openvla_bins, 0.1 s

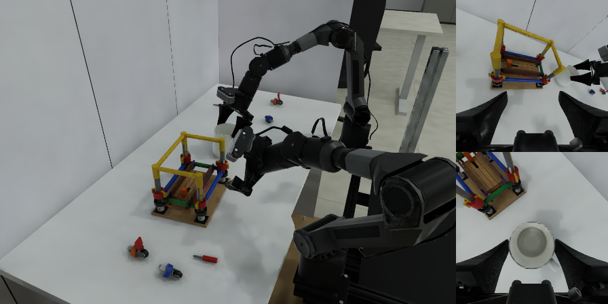R 0 -77 1129, -43 87 25, -52 -47 71, 84. L 26 39 856, -55 20 81, 39 -79 46, 98. Camera 643, 0 -84 -55

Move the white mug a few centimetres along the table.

128 127 127 128 128 128 110 128 128 128 128 128 128 255
